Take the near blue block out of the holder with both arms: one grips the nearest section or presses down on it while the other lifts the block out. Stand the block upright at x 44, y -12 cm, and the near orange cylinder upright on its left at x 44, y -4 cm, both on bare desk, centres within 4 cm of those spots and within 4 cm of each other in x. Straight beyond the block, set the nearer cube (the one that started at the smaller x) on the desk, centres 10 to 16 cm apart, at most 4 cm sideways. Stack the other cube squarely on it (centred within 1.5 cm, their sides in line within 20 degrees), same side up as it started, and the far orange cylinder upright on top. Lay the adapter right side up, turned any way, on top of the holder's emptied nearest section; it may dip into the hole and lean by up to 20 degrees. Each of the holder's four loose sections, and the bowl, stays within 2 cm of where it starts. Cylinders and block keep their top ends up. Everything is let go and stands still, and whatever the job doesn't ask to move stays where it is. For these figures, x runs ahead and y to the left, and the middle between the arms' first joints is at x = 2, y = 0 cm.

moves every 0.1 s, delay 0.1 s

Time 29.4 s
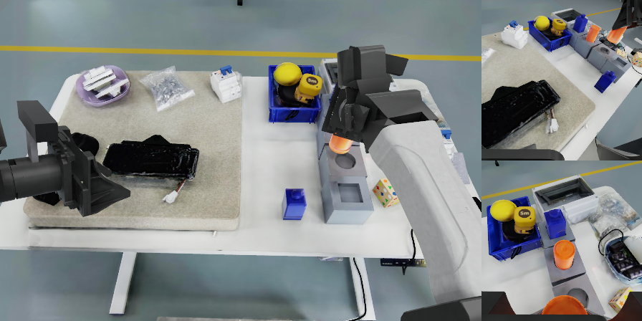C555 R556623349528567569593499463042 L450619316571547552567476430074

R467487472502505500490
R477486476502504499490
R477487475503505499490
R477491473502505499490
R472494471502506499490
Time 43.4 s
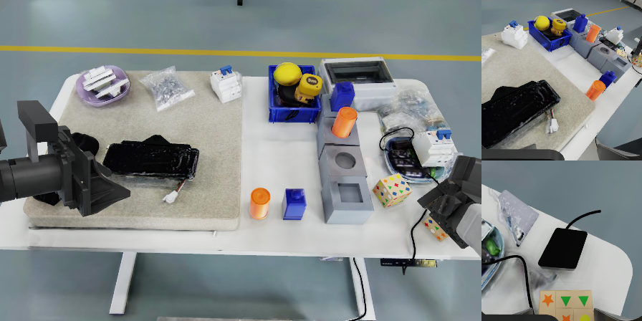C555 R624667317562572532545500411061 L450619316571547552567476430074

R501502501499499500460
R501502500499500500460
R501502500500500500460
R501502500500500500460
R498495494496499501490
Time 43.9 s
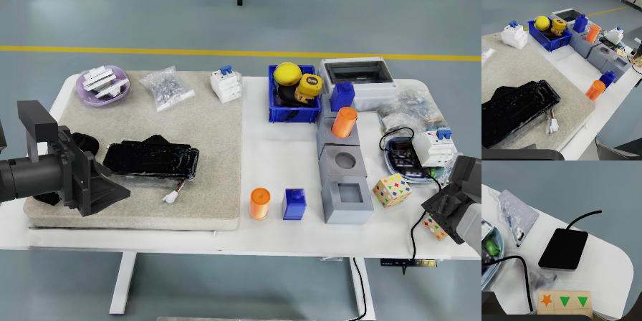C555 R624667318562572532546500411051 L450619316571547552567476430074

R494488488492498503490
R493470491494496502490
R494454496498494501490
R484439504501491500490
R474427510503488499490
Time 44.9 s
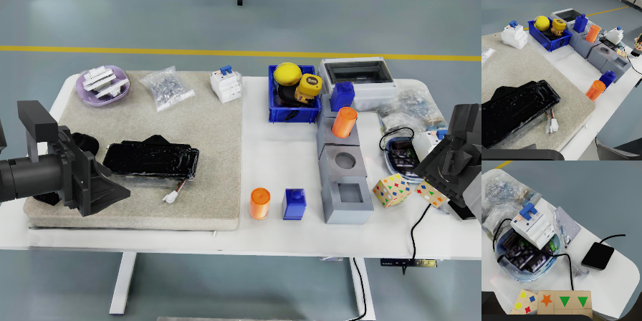C555 R604639328552573545566499425051 L450619316571547552567476430074

R471481500498494500490
R471481504500495500490
R467485507500494500490
R460487510500492500490
R469491509500495499490
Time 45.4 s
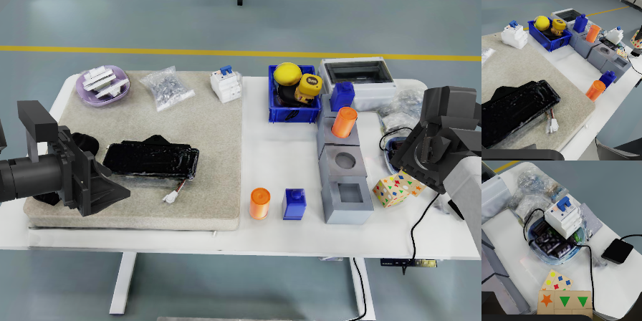C555 R593633330547573549573499432051 L450619316571547552567476430074

R470494509499495499490
R469495509499495499490
R464493511499494499490
R471494508499496499490
R469494509500495499490
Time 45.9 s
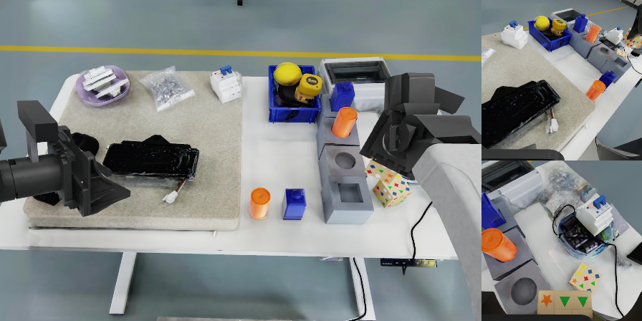C555 R578631336540574554581499442051 L450619316571547552567476430074

R470495510500495499490
R465496513500494499490
R471496510500496499490
R469497511500495499490
R469498512500495499490
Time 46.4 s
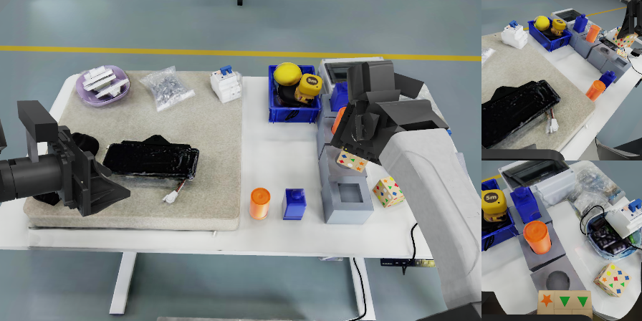C555 R565630342534574559587499451051 L450619316571547552567476430074

R465498517501494499490
R470499513501495499490
R469503513501494499490
R470505515501494499490
R466507520502493499490
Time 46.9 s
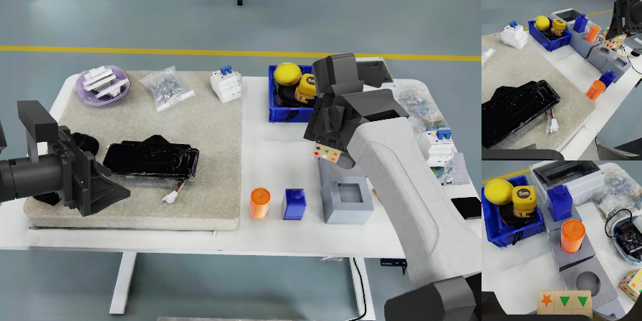C555 R552630349528573562591500459051 L450619316571547552567476430074

R471506516501494499490
R472512516502493499490
R474516518503492500490
R472520522504490500490
R475518520504491501490
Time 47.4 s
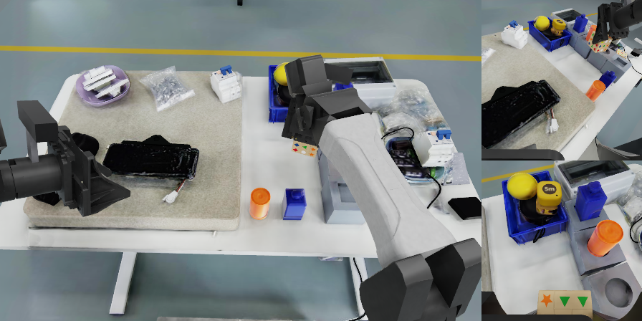C555 R542636356523572565594500467051 L450619316571547552567476430074

R477527517504490500490
R481535515503489500490
R483539514503488500490
R486538511503489501490
R489535510504491501490
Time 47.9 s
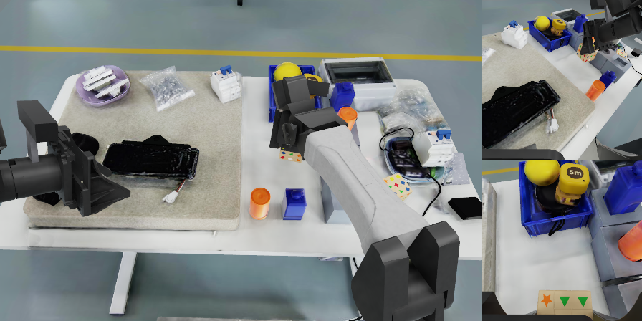C555 R536649360515573567598500478051 L450619316571547552567476430074

R492526507503493501490
R495521506503495500490
R496516506504496501490
R497515504503497500490
R497516502
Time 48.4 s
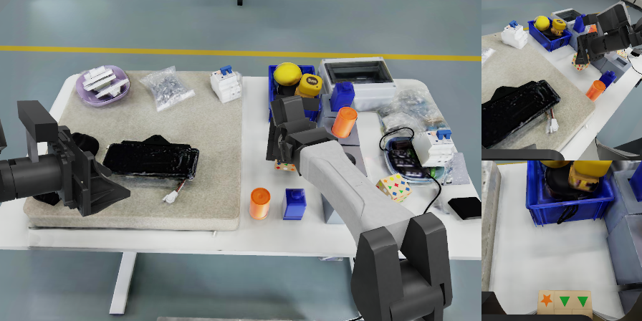C555 R534662360510573568599500486051 L450619316571547552567476430074

R498512503
R498512503
R498511501
R499511500500499500490
R499511500
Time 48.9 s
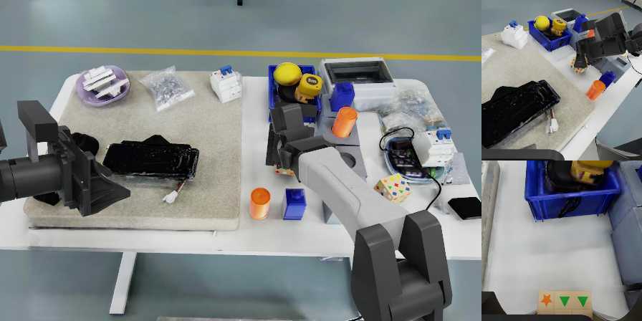C555 R534665360509572569599500487051 L450619316571547552567476430074

R499512500
R499513499
R500514498499500499490
R500511499
R500509499
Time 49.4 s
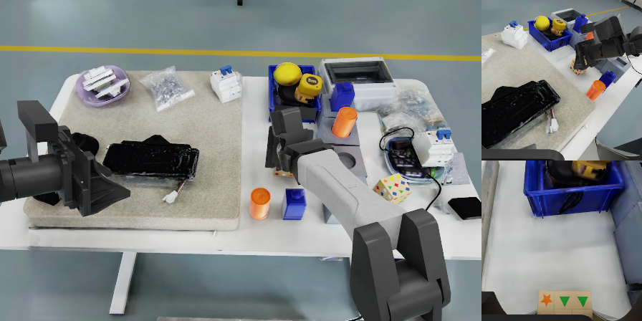C555 R534666360509572569599500487051 L450619316571547552567476430074

R500508499
R500508499
R500508499
R500508498
R500508499
R500508499
R500508499
R500508499
R500508499
R500508498
R501508497
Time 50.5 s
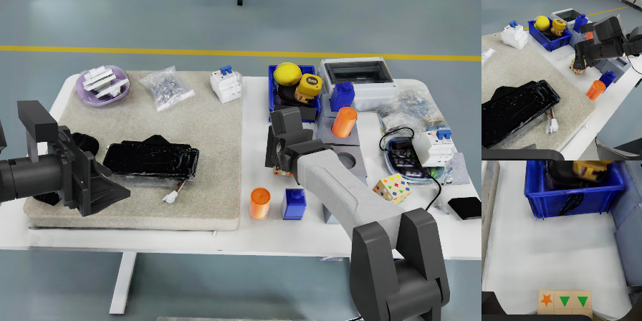C555 R534667361509572569599500487051 L450619316571547552567476430074

R501508496
R502508496
R502508496
R502508496
R501505498497500500524
